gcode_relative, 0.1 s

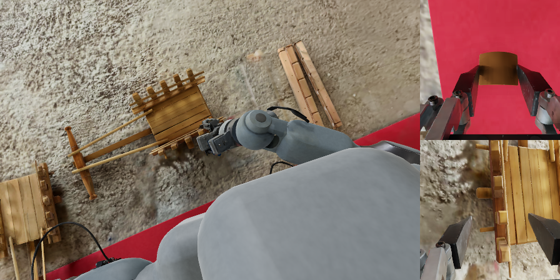R 311 13 177, 26 38 -89, 94 12 33, 61. L -11 403 50, 0 -39 -92, -100 1 0, 39. Camera 108 58 1191, 18 -6 -98, -31 -95 0

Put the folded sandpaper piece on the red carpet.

T1 G91 G1 X-0.1 Y3.4 Z-3.6 A0.1 B0.2 C0.0 S60.5
T2 G91 G1 X-0.8 Y0.1 Z-4.1 A0.0 B0.0 C0.0 S35.6
